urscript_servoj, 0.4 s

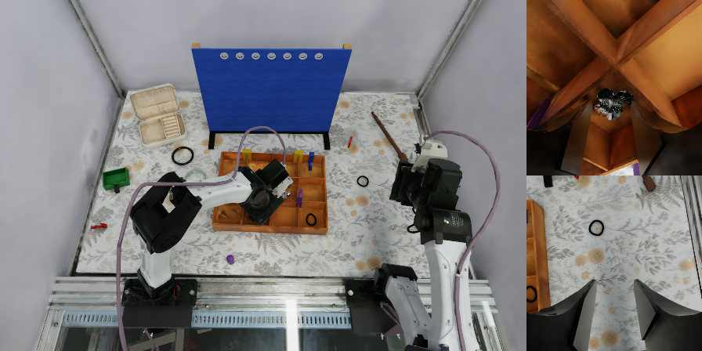R joints -8 41 49 -45 0 0, 228 -336 223, 80 -11 -60, -14 -99 -1, 41. L joints -50 108 67 -35 0 -5, 231 43 21, 19 -16 -97, -70 -71 -2, 43. Camera -176 25 981, 50 0 -87, 0 -100 0
servoj([-0.1398, 0.7200, 0.8579, -0.7901, -0.0037, -0.0006]) # right
rq_move(142) # right
servoj([-0.8652, 1.8812, 1.1663, -0.6159, -0.0017, -0.0794]) # left
rq_move(135) # left

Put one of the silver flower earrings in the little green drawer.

rq_move(143) # right
servoj([-0.8614, 1.9018, 1.1603, -0.5938, 0.0192, -0.0810]) # left
rq_move(149) # left
